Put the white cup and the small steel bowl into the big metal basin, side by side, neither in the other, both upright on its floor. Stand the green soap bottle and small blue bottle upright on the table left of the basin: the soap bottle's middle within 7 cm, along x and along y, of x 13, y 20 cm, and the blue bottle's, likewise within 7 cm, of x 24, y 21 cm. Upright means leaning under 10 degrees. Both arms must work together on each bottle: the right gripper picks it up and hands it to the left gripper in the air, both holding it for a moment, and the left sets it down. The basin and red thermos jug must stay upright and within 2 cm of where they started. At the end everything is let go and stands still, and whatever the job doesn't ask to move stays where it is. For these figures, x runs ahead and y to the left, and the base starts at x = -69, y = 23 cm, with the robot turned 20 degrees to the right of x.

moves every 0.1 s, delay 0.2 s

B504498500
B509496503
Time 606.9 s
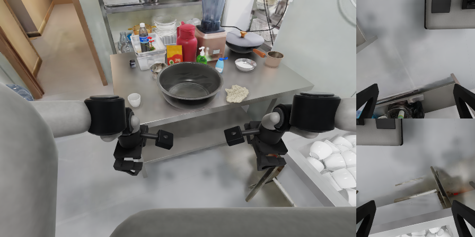C546 R561618322499600501497499600089e617531270 L473620319501600498499498400089e417532269

B513494504
B516492504
B517492505
B517491506
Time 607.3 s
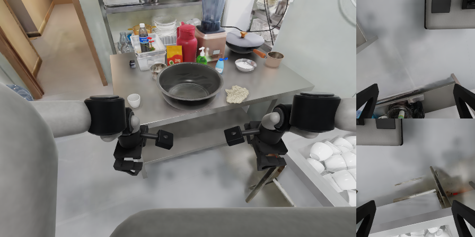C546 R561618323499600501497499600089e617531270 L473620320501600498499498400089e417532269

B517491506
B517491506
B518491506
B518492506
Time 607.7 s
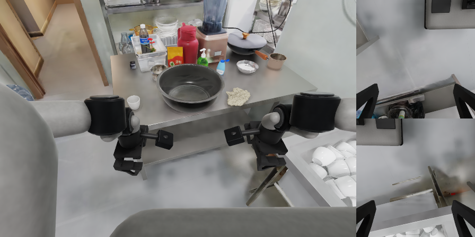C546 R556610325499600501496499600089e613523273 L469611322501600498500498400089e413523270

B518492506
B517492506
B517491506
B517491506
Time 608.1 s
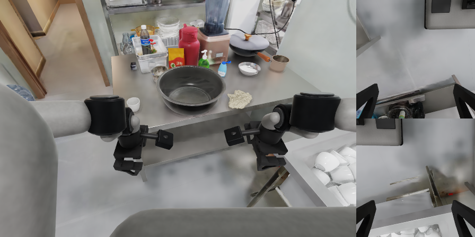C546 R559616322499600501497499600089e615529270 L471618319501600498499498400089e415530268

B517491505
B517491506
B517491506
B517491506
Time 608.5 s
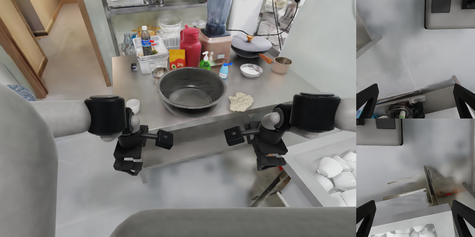C546 R558614323499600501498499600089e614527269 L471615320501600498498498400089e414527270

B517491506
B517491505
B517492505
B518492506
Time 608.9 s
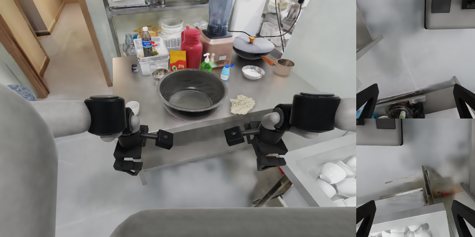C546 R557610319499600501498499600089e613523266 L470612316501600498499498400089e413524266

B518492506
B518491506
B517491506
B517491506
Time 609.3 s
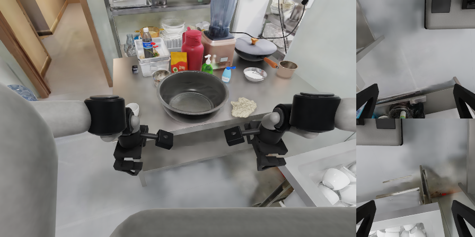C547 R559620322499600501496499600089e615533270 L471621318501600498500498400089e415533267

B517491506
B517491506
B517491505
B517491505
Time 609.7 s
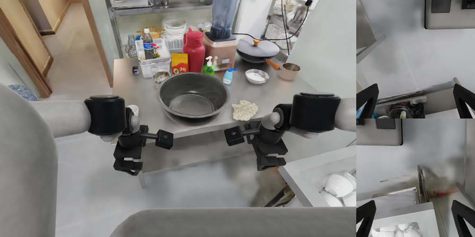C546 R556615321499600501497499600089e613528268 L469617318501600498499498400089e413529267

B517491506
B517492506
B517492506
B517492506
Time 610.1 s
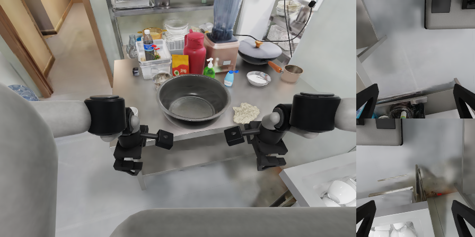C546 R558614324499600501497499600089e614528271 L470616320501600498499498400089e414528269

B517491506
B517491506
B517491506
B517491505
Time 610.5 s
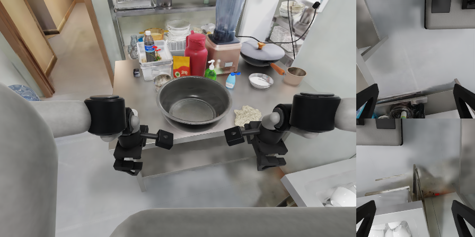C546 R558616319499600501498499600089e614529266 L471617317501600498498498400089e414529267

B518491505
B518491506
B518491506
B517491506
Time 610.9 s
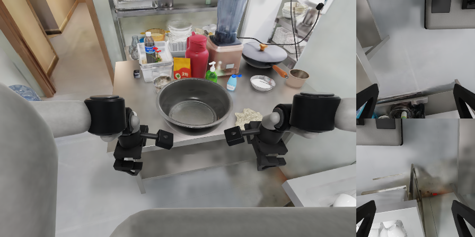C547 R558617320499600501497499600089e615531267 L471619317501600498499498400089e415531266

B517491506
B517491506
B517492506
B517492506
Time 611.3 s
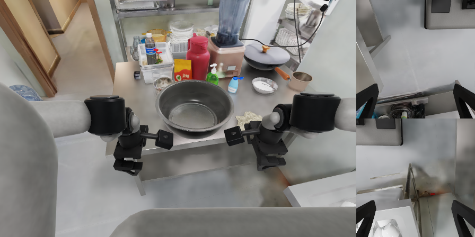C546 R555618321499600501497499600089e611531269 L467619318501600498500498400089e411531266

B517492505
B517491505
B517491506
B517491506
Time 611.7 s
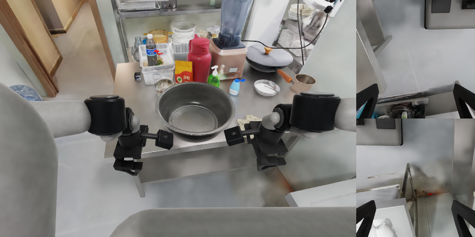C546 R558613322499600501497499600089e615526270 L471615319501600498500498400089e415527267

B517491506
B517491506
B517491506
B517491506
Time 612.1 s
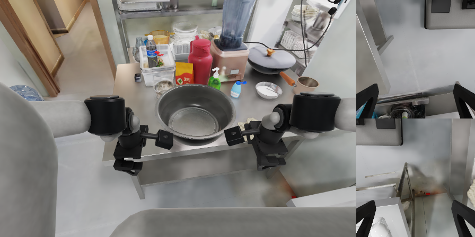C546 R558619321499600501497499600089e615533268 L471621317501600498499498400089e415533266

B517491506
B517491505
B517491505
B517491506
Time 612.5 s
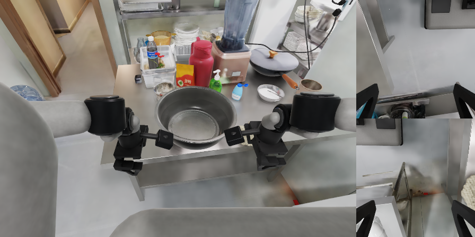C546 R559611325499600501497499600089e615524272 L471612321501600498500498400089e415524270

B517492506
B517492506
B517492506
B517491506
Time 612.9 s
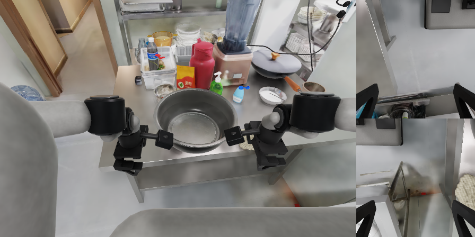C546 R557615323499600501498499600089e613528269 L470617320501600498499498400089e413529269

B517491506
B517491505
B517491505
B517491506
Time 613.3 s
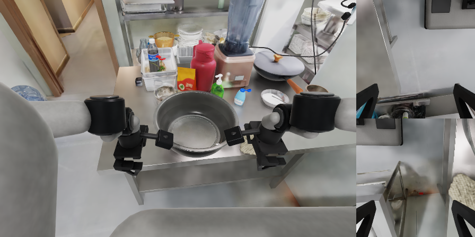C546 R557614322499600501497499600089e614527269 L470615319501600498499498400089e414527268

B517491506
B518491506
B518491506
B517491506
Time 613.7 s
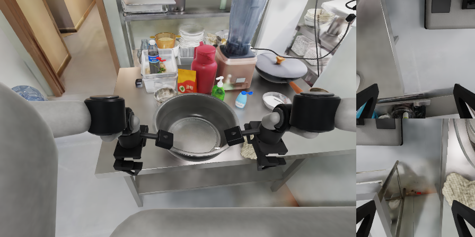C546 R559614324499600501497499600089e616527272 L472615320501600498500498400089e416527269

B517491506
B517491505
B517491506
B517491506
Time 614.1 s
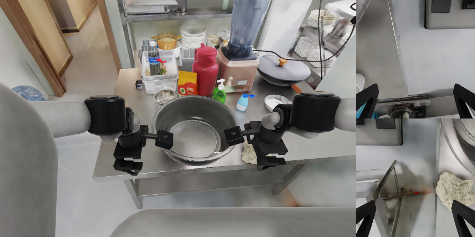C547 R559617321499600501496499600089e616530269 L471619316501600498500498400089e416531265

B517491506
B517491506
B517491505
B517491505
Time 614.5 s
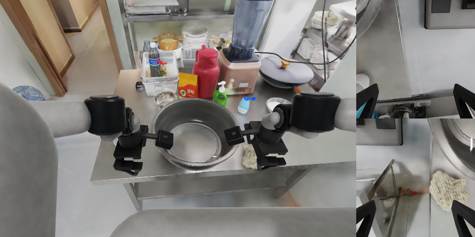C546 R556614319499600501497499600089e612527266 L468616316501600498499498400089e412528265

B517491506
B517492506
B517492506
B517492506
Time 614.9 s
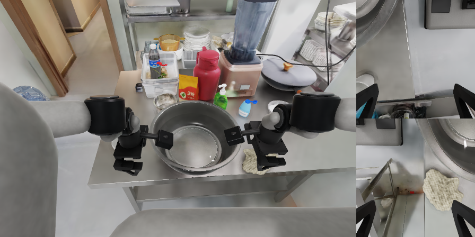C546 R559617322499600501498499600089e615530269 L472619319501600498499498400089e415531269

B517491506
B517491506
B517491505
B517491505
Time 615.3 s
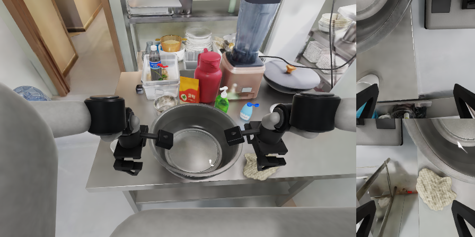C546 R557615321499600501498499600089e612528268 L469616319501600498498498400089e412528269

B517491506
B517491506
B517491506
B517491506
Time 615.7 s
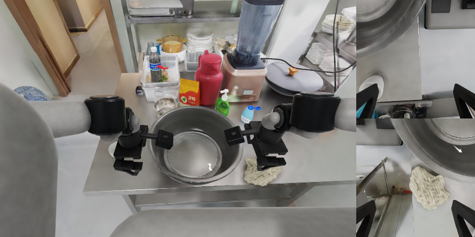C546 R558615322499600501497499600089e614529269 L470617318501600498499498400089e414529267

B517491506
B517491506
B517491506
B517491506
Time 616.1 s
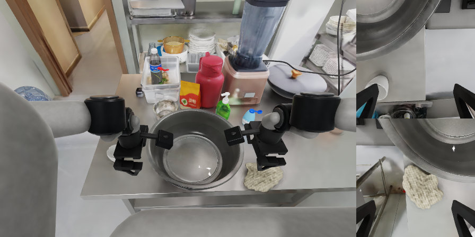C546 R558614322499600501497499600089e615527269 L471615318501600498499498400089e415527267

B517491505
B517491505
B517491506
B517491506
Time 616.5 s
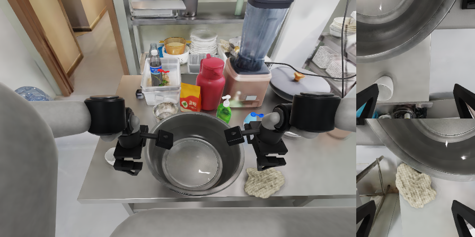C546 R557614322499600501498499600089e613527269 L470615319501600498499498400089e413527269

B517491506
B517491506
B517491506
B517491506
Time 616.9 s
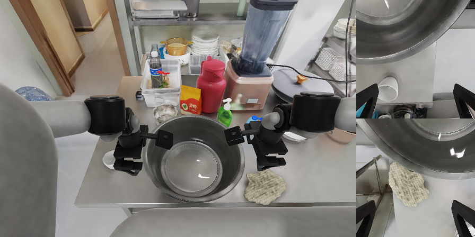C545 R558613325499600501497499600089e614526272 L470615321501600498500498400089e414527270

B517491505
B517491505
B517491506
B517491506
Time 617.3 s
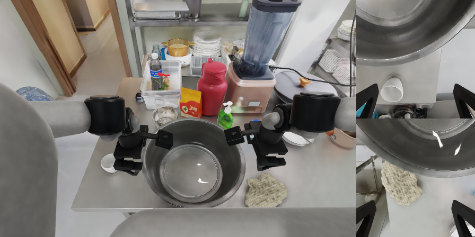C545 R560613323499600501497499600089e616526270 L472615319501600498499498400089e416527268

B517491506
B517491506
B517491506
B517491506
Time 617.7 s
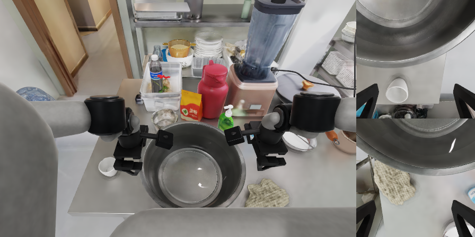C545 R556612325499600501497499600089e612525273 L468614322501600498500498400089e412526271

B517491506
B517492505
B517492505
B517491506
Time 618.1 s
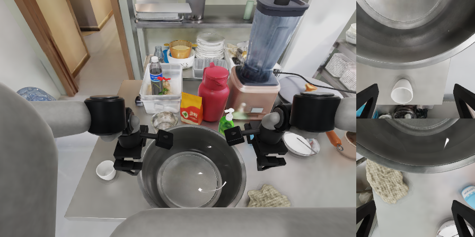C546 R558613323499600501496499600089e615527270 L471615319501600498500498400089e415527267

B512493504
B508495502
hold
hold
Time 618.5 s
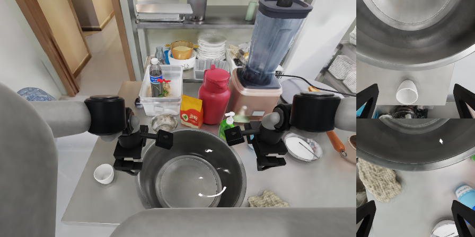C547 R559614324499600501496499600089e616527272 L472616320501600498500498400089e416528269

hold
hold
R508502506501503504500 L492504500501498497500
R515504513502507508500 L485508501501497493500
R532510523504513513500 L469516501501493488500
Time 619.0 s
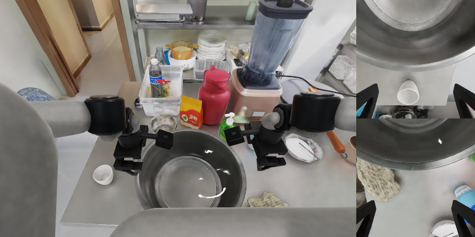C546 R556615316498600501497499600089e613528262 L468617313502600498499498400089e412528260

R541515528504517517500 L459522501502491485500
R550517531504520519500 L445528500502488483500
R550517532504520521500 L444529499502488480500
R550517534505520521493 L441529501503487480500
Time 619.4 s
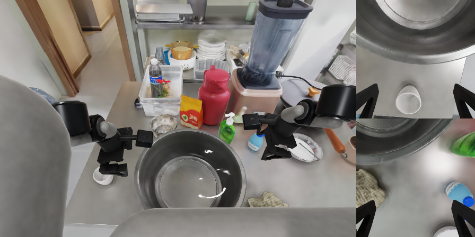C546 R567618327477597510516494599089e615527257 L458623314522597503506501400089e409525252

R549517535505520521494 L444529500503487480500
R539520534505518520495 L451527500503489482500
R530523533504516519500 L458525500502491483500
R504524521502508513500 L474518500501494486500
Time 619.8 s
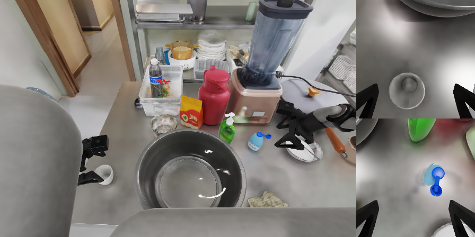C546 R588624343456585527545495589082e617531256 L435634315548587513523502403089e407526248

R488523512500502506500 L484514498500496491500
R487512506 L497507499500499494500
R495504503 L500502500
R502500501
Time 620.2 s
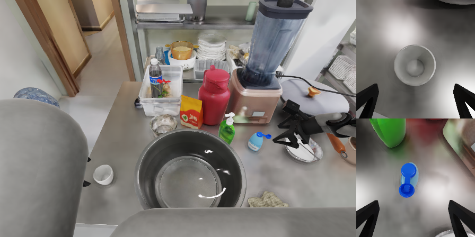C546 R590632351446577535555501584081e616542260 L423640315560578520531500405089e406534250

R503500500
R503500500
R503500500
R503500500
hold
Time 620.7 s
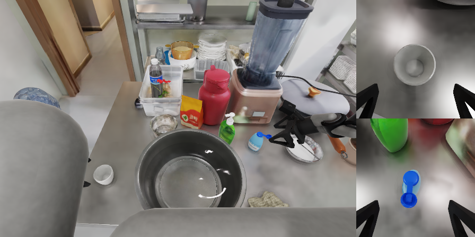C546 R589632351446577535554501584081e616543261 L424640315561577520531500405089e406536251

hold
hold
hold
R495506501500504500500 L504506502
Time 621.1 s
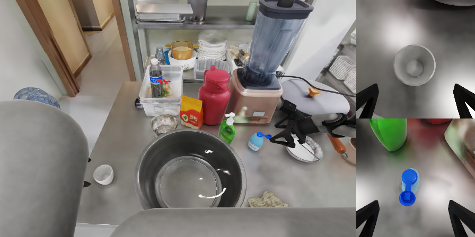C546 R590632352446577535555500584081e616543261 L424640315561577520531500405089e406536251

R490511502500508500500 L508512504
R483518503500510501495 L513519505
R476523503499510502495 L514523505500499501500
R476522505499506503489 L514521505
R478519506500503503492 L513518505
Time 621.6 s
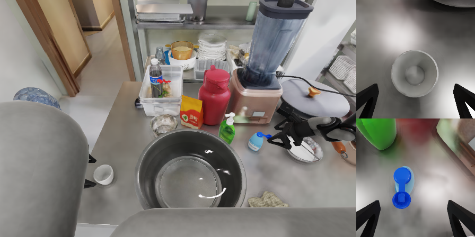C546 R589637353453578541564498577078e615545261 L428645317562576520531499405089e407540252

R485515507500502501489 L510515506
R490513507500501500493 L508513505
R493506506 L504508503
R496502503 L500504501
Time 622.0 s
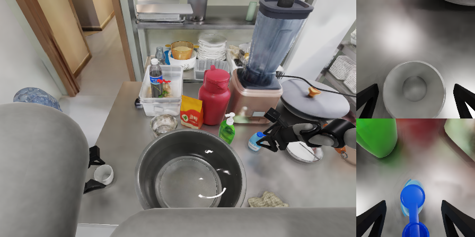C546 R582644355452577542567500574062e614552264 L433652318562576520531499405089e407545254

R498500501 L498501501
L497501501
L498501501
L498501501
R498500501
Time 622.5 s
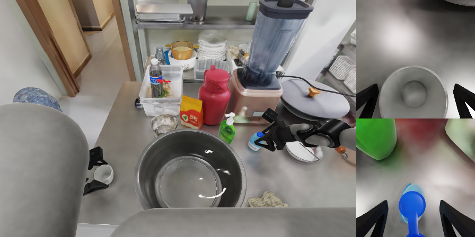C546 R581645355452577543567500574060e613554264 L434653319562576520532499405089e407547254

hold
hold
hold
hold
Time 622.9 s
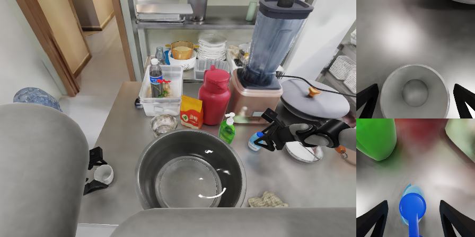C546 R581645356452577543567500574060e613554265 L433653319561576520532500405089e407547254

R500500500500500500460 L500500500500500500460
R500500500500500500460 L500500500500500500460
R500500500500500500460 L500500500500500500460
R500500500500500500474 L500500500500500500460
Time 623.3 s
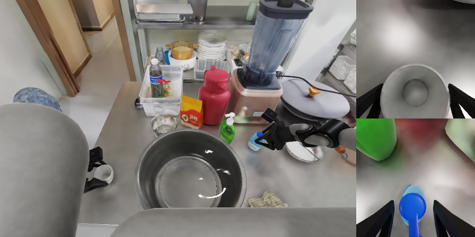C546 R581645356452577543567500574036e613554265 L433653319561576520532500405070e407547254

R500500500500500500475 L500500500500500500460
R500500500500500500476 L500500500500500500460
R500500500500500500476
R500489500 L500489500
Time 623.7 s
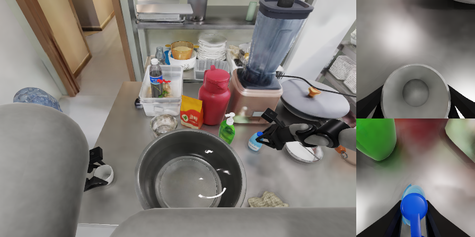C546 R581645356452577543567500574026e613553264 L433653319561576520532500405065e407546254

R500479500 L500478500
R499458501 L499459501
R504443503 L498446503
R503431503501498500490 L500436503
R500429499501496500490 L503433502
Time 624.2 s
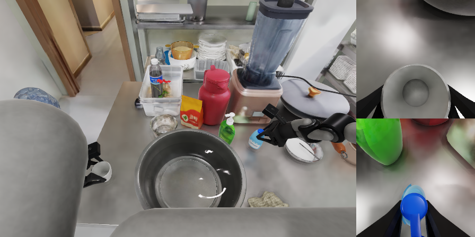C546 R579636355452577542567501575026e614547263 L434643319561576520532500405065e407538252

R483446486500485500490 L526447503500497500490
R468464476500475500490 L546463506500495500490
R462485470499470500490 L564481507501494499490
R459493469499469501490 L566492508501493499490
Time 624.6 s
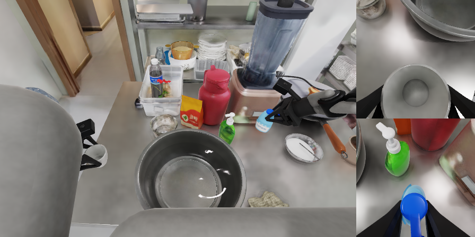C546 R576612353448577537556499583026e616532259 L440621320559578522535500406065e408521246

R460495471500469501490 L568497508500494498490
R457494471500468501490 L571498508500494498490
R458494472500469501490 L571497509501494498490
R460495473500471502490 L573497507500495497490
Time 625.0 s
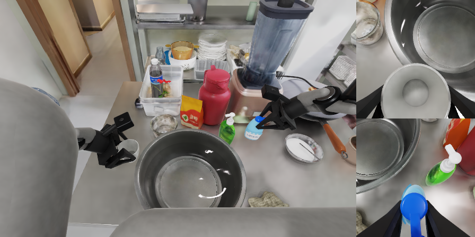C546 R562610341438578511517500599026e616531259 L465619323556578529545501410065e408524249

R470496480500478501490 L573498506500495498490
R478496485500484501490 L574497506500494498490
R488496492500491501490 L575500505500494497490
R494497496500496501490 L573504505499495497490e534549543
